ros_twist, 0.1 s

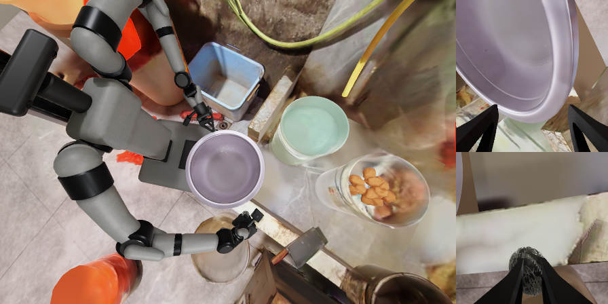R 486 -284 234, 9 39 -92, 83 -53 -14, 16. L 252 115 361, 44 -49 -75, -33 70 -64, 61. Camera 465 -149 1063, -16 21 -97, 98 17 -12

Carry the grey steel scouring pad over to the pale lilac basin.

right_twist: {linear: {x: -0.003, y: -0.010, z: 0.045}, angular: {x: 0.00, y: 0.00, z: 0.00}}
right_gripper: {position: 0.000}
left_twist: {linear: {x: 0.000, y: 0.000, z: 0.000}, angular: {x: 0.00, y: 0.00, z: 0.00}}
left_gripper: {position: 0.063}
